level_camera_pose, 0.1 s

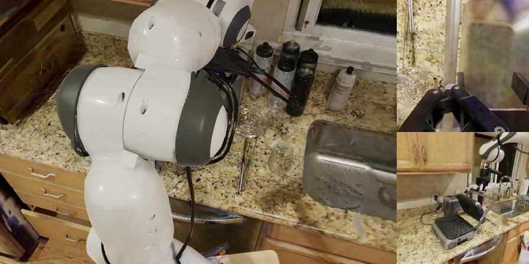R 28 702 764, -19 98 2, -97 -19 12, 62. Camera 1046, 0 77 64, 100 0 0
R507676441481598502403481512062

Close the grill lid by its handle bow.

R512675441478597504404478515062
